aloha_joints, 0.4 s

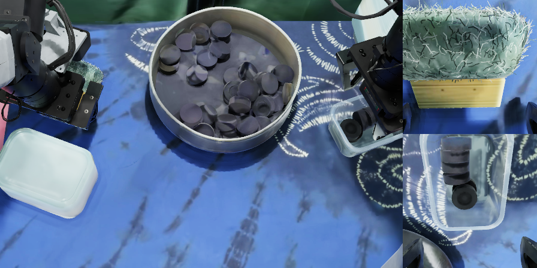R joints -12 103 81 -71 0 58, 312 -269 109, -3 0 -100, -94 -34 3, 81. L joints -3 104 62 -34 6 17, 364 165 28, 24 -12 -96, -35 -94 3, 97. Camera 1 0 715, 41 -6 -91, -3 -100 5
[-0.052, 1.821, 1.080, -0.585, 0.103, 0.289, 0.99, -0.217, 1.793, 1.419, -1.233, 0.003, 1.009, 0.82]

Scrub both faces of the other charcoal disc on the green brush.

[-0.049, 1.723, 1.233, -0.739, 0.108, 0.296, 1.00, -0.218, 1.768, 1.456, -1.255, -0.001, 1.008, 1.00]
